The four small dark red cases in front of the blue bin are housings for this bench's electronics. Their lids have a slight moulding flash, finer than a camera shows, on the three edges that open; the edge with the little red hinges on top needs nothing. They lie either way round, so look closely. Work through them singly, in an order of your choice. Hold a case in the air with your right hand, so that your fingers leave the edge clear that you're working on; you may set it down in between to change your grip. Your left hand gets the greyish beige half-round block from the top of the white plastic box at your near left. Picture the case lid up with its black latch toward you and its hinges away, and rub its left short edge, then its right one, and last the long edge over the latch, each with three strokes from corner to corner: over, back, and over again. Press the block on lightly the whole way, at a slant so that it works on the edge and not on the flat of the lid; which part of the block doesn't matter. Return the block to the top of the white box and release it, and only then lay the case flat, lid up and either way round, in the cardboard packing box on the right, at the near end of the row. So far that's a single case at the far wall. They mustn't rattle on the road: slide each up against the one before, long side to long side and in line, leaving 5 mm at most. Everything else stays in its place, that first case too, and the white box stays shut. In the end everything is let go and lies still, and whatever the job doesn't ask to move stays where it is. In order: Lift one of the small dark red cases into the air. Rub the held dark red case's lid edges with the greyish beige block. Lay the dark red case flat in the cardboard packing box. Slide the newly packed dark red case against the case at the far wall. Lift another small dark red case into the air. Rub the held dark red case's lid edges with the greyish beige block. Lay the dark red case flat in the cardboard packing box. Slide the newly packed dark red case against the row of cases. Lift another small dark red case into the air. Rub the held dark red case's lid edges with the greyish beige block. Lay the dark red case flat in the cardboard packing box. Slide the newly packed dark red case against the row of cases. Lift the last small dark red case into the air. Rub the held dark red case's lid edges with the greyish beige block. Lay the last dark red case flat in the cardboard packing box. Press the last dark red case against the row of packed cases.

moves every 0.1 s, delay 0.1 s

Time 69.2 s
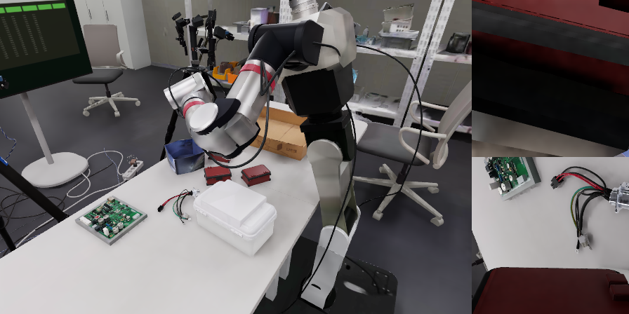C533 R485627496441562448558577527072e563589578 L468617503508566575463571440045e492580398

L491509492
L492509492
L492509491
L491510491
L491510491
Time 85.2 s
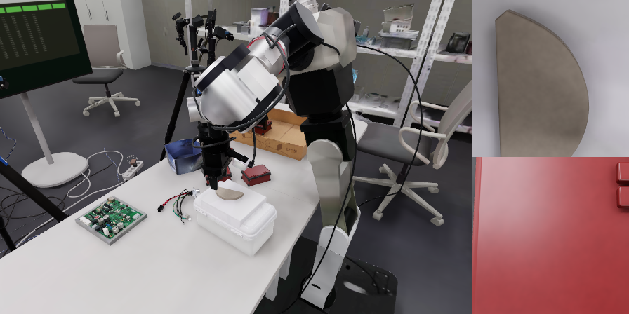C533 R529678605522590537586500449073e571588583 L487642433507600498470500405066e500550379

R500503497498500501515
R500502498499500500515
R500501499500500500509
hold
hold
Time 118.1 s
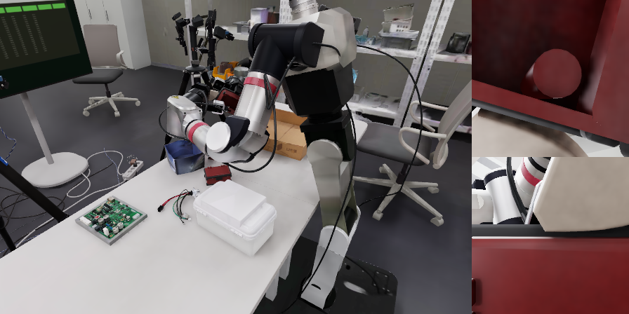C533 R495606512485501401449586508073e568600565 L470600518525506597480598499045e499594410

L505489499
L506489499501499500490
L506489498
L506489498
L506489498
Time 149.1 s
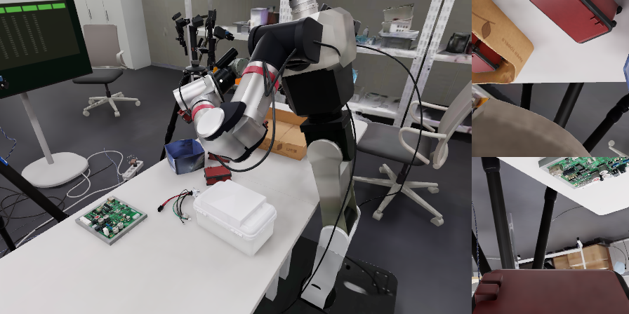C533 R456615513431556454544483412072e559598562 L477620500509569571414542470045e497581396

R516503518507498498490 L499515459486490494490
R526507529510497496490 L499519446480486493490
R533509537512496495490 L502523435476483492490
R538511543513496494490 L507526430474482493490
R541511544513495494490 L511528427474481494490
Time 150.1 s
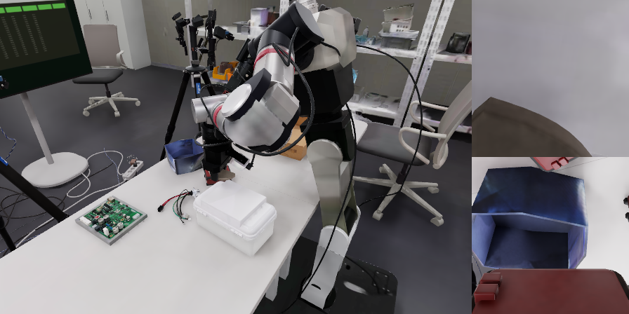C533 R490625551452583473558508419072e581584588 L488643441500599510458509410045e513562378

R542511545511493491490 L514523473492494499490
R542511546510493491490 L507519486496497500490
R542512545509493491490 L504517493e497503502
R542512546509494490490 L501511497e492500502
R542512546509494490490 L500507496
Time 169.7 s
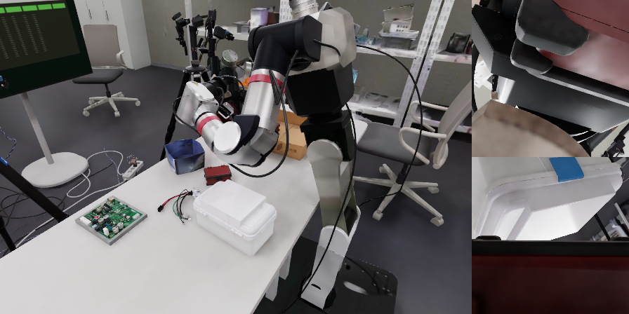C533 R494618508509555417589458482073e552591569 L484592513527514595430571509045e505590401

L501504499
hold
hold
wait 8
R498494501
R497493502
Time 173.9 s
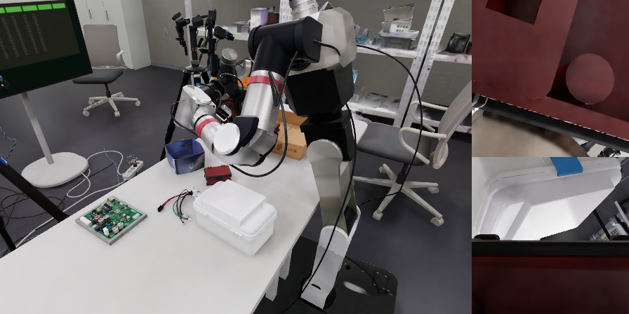C533 R494616508509555417589458482073e552589571 L481595514527514595431572509045e504592403

L489505502
L489505502
L489505502
L489505502
L490505502
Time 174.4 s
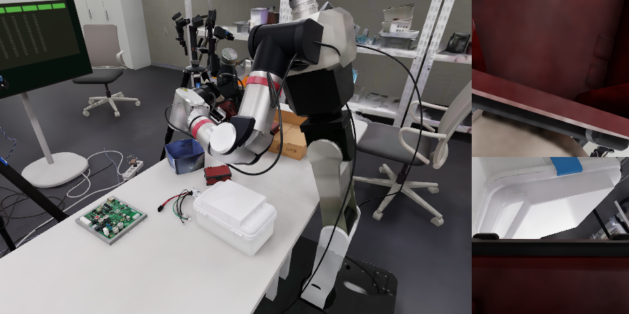C533 R494616508509555417589458482073e552589571 L476597515527514595431571509045e502592406

L490505502
L489505502501499501490
L489505502
L490505502
L492504501
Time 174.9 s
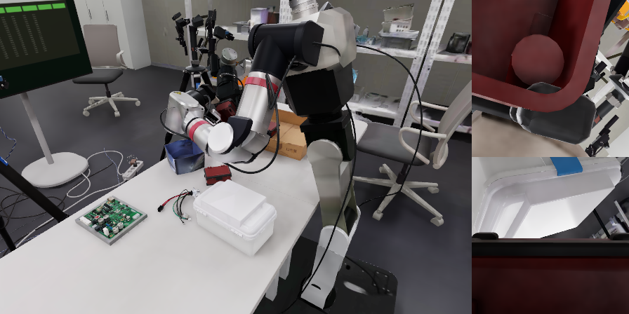C533 R494616508509555417589458482073e552589571 L471600516526513596430571510045e500594409

L494503501
L496502500
L498501500
hold
hold
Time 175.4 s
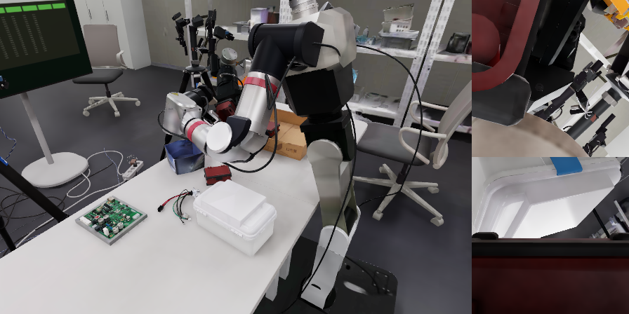C533 R494616508509555417589458482073e552589571 L470600516526513596430571510045e500594410

L500500499
L502499499
L505498497501500500490
L508496496502500499490
L511495496502499499490
R498501501 L512495496502499499490
R498501501 L511495497
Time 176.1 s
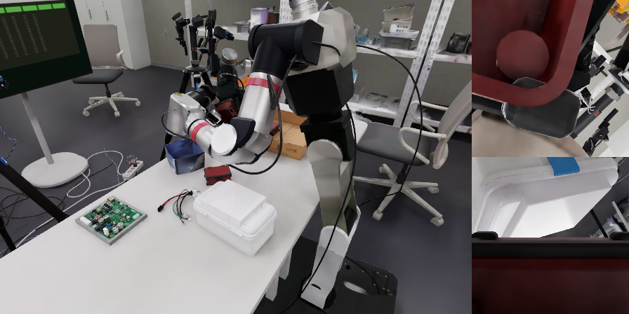C533 R494616508510554417589458482073e552589571 L472599515524511596430571510045e503594408

L511495497502501499490
L511495497
L511495497
R500501500 L511495497
R500500500 L511495497501500500490
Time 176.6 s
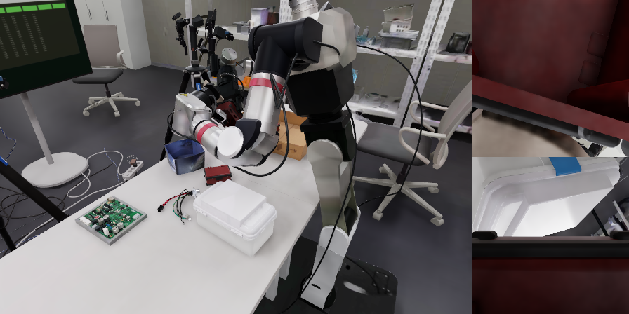C533 R494616508509555417589458482073e552589571 L477597513524509597431571511045e507594406

L511495497
L511495497501500499490
L511495497
L511495497
L511495498501500500490
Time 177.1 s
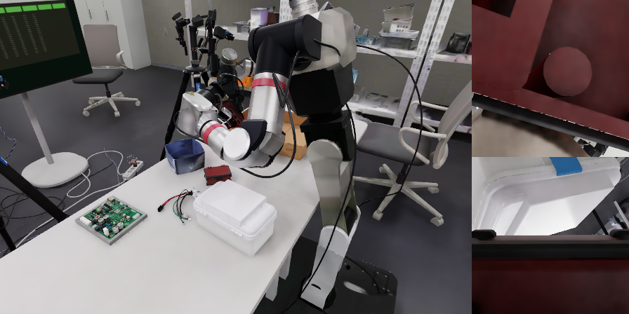C533 R494616508509555417589458482073e552589571 L481595512523508597431571511045e511594403

L511495498
L509496498
L507497498
L505498499
R500501500 L503499499
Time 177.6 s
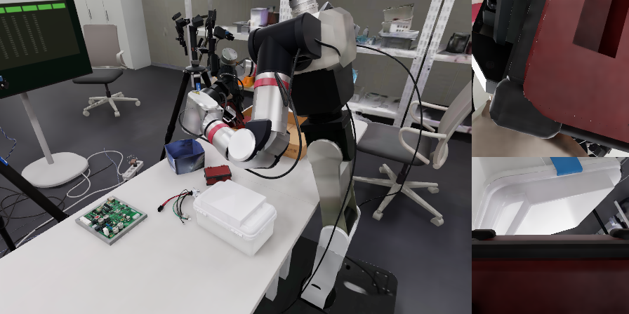C533 R494616508509555417589458482073e552589571 L484593511523507597430571511045e513593402

L502500500
L502499500
L502499500
L502499500
L502499500
hold
L499500500
L497501501
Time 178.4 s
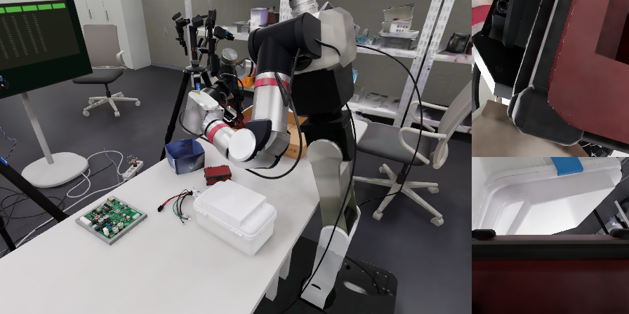C533 R493616508509555417589458482073e552589571 L485593511524507597431571512045e513593402

L493502502
L490503503
L489503503
L489504503
L489504503
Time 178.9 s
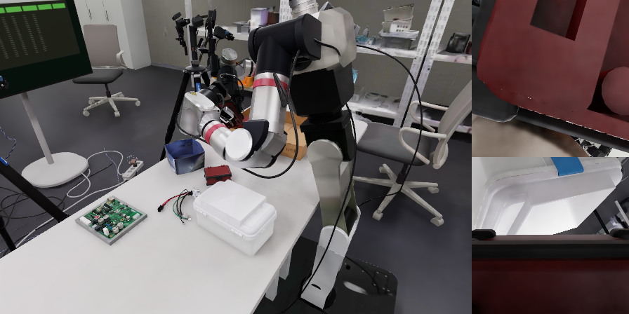C533 R493616508509555417589458481073e552589571 L482594512524507597431571512045e511594403

L489504503
R500499500 L488504502
L488504502
L488504502
L488504502
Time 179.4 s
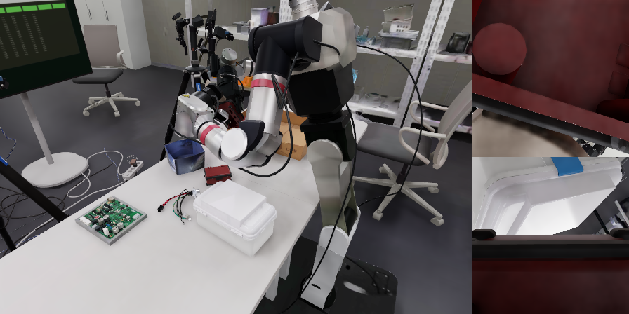C533 R493616508509555417589458481073e552589571 L478597513524507597431571512045e508595406

L488504502
L488504502501499500490
L488504502
L488504502
L488505502
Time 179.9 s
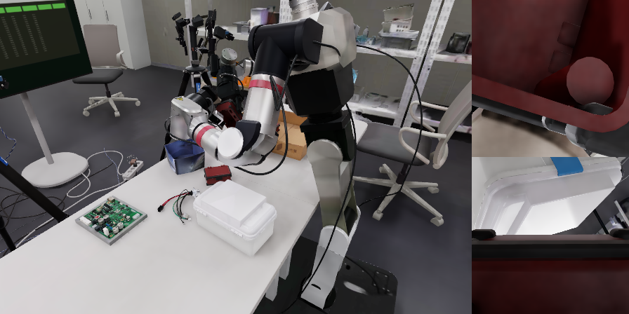C533 R493616508509555417589458482073e552589571 L473599514524506597431572513045e506596409

L489505502
L491504501
L493503501
L495502500
R500499500 L496501500
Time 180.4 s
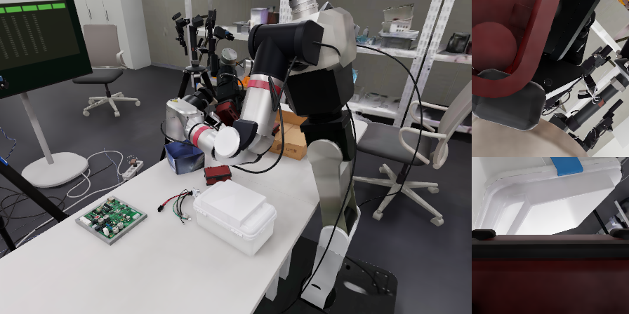C533 R493616508509555417589458482073e552589571 L470600514524505597431572513045e504596411

L497501500
L497501500
L497501500
L497501500
L498501500
L498501500
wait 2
L495497499
L492493498
R500501501499498504490 L482483497
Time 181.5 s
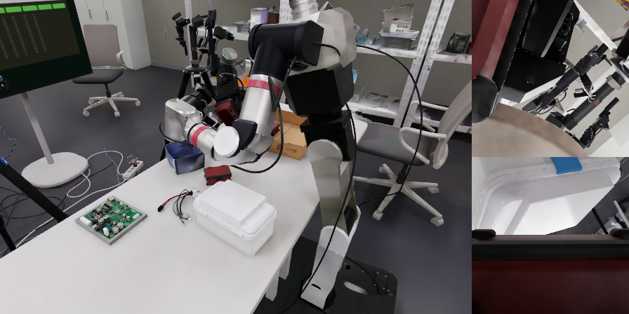C533 R493616508509554417589458482073e552589571 L468600514523506597431571512045e503596411

R501501501497495508490 L474476497
R502500501493489519490 L475476498
R503499502490485527490e506502502 L480480499501500499490
R504497502488483535490e509504502 L491485503499501494490
R503497504487482543490 L499489507497502490490
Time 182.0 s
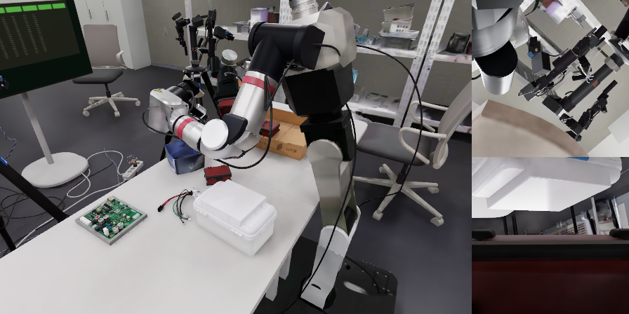C533 R494614508507546412600492504073e553590571 L457591513524506597433573512045e494592413

R503497503486484546490 L506490513494503485490
R504496502486485548490 L509489518492503481490
R504496503488488548490 L512488520491504479490
R503496503489491549490 L512488521490504478490
R504496502490494550490 L510489517492503483490
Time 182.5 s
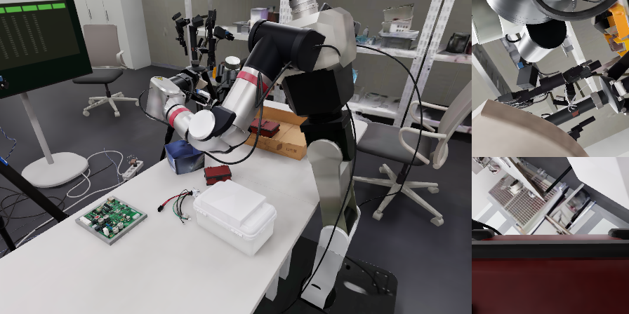C533 R495611510500527404560577521073e559594568 L460587521531510595462592502045e487588414

R504496502491496550490e514508496 L509491514494502488490
R504496502493498549490e515507497 L509496507496501492490
R503498503495501548490 L510499502498501496490
R503497502496502539490 L516507495
R503497501497503531490 L522512491
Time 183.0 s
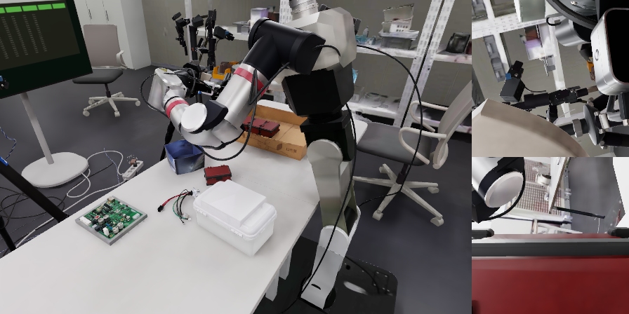C533 R496608512489507401472595510073e565599565 L465586525535513593478597494045e484586415

R502499501498502519490 L525514489
R502500500499501508490e505499505 L525513489
Re503497509 L518509492
R502503500 L511504495
R501502499 L505500498
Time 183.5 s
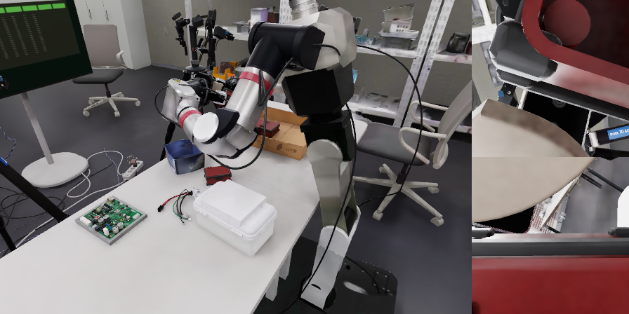C533 R496607512485501401449586509073e569600564 L475593520535513593479598494045e492589409

L502498500
L501497500
L501497500
L501498500
L501498501
L501498501
hold
R499499501
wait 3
R494497503
R493496503
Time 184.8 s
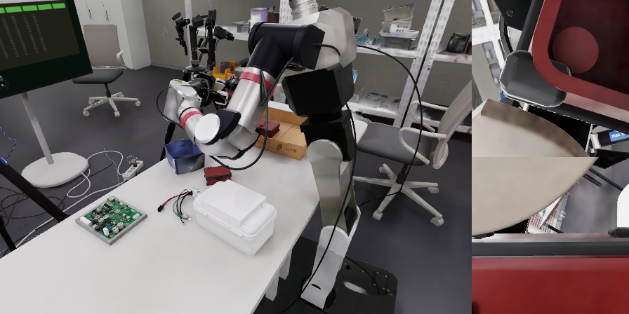C533 R496607512485501401449586509073e568600565 L476593520535513593479598495045e493589409

R497496501
R499497500
R499498500
R499498500
R499498500
R499498500
R499498500
R499498500
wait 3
R499499500
L500502500
R500499500 L498504500
L496507501
L494510501
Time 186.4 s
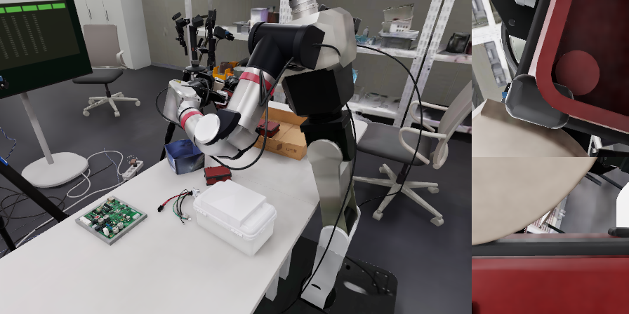C533 R495607513485502401449586509073e567599565 L476593520535512593479598495045e493589410

L494512501500499500490
L494513501
L494513500500499500490
L493513500
L493513500
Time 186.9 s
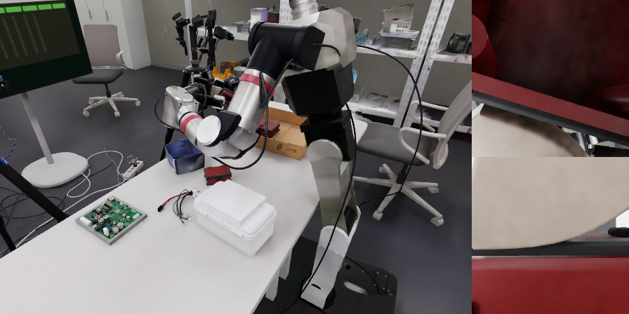C533 R495607513485502401449586509073e567599565 L473597521535511593480598496045e493591412

L493513500499499501490
L494513500
L494513500500499500490
L493513500
L493513500
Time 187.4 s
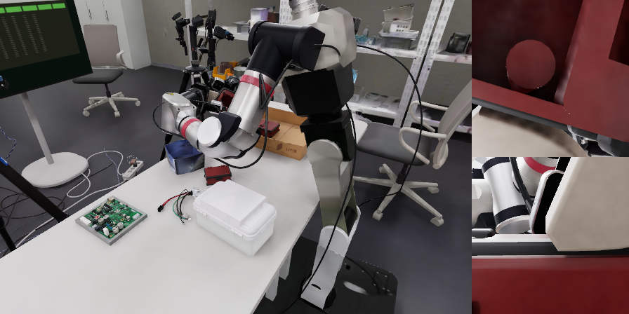C533 R495606513485501401449586509073e567600565 L470602521534510594479598497045e494593415

L493513500499499501490
L494513500
L495510500
R500500499 L496508499500499500490
R501501499 L498506499
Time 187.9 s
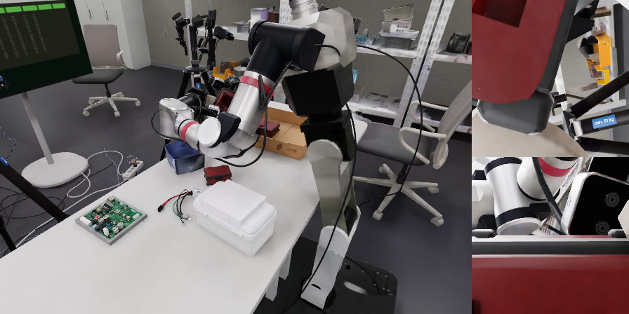C533 R495606513485501401449586509073e567600565 L467606521533510594479598497045e493594417

L499504499
L499504499
L498504499
L499503499
L499503499
L499502499
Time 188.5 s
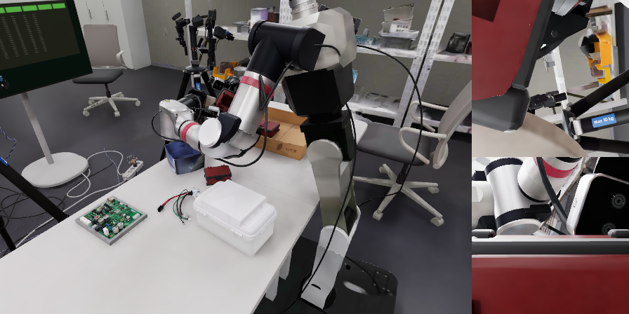C533 R495606513485501401449586509073e567600565 L467607521533510594479598497045e494594417

L499502499
L499501499
L500499499
L502496499
L504492499
L505490499
L505490498
L505490498
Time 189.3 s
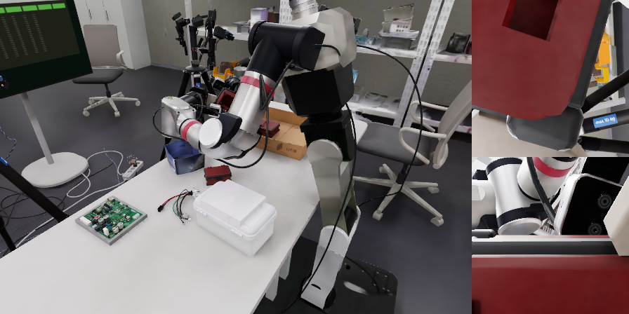C533 R495606512486501401449585508073e567600565 L469605521532510594479598496045e494594415

L505490498
L505490498
L505491499
L505490499500499500490
L505490498
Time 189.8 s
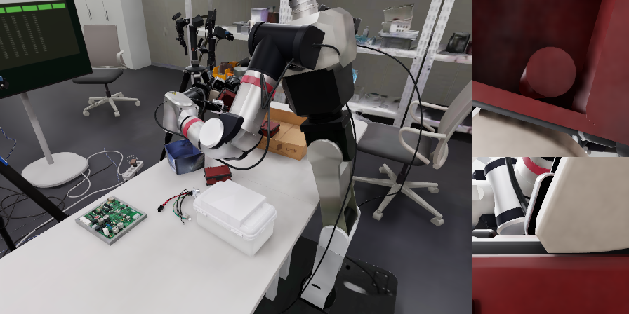C533 R495606512486501401449585508073e567600565 L471600520532511594479598496045e495593413

R500501501 L505490498
L505490498
R501501500 L506490498501500500490
R501502500 L506490498
R500501501 L506490498
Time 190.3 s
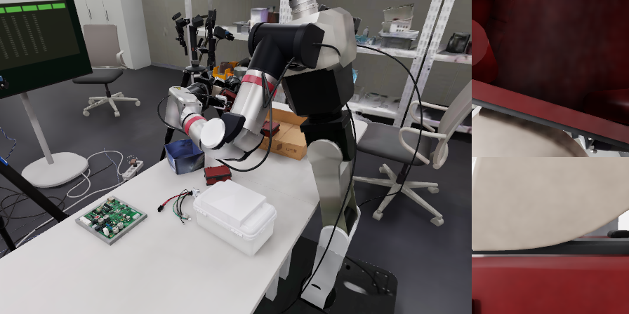C533 R495606512485501401449585508073e567600565 L474596519531510594479598496045e496592410

R500501501 L505490498501499500490
L504493499
L503495499
L502496499
L501498500
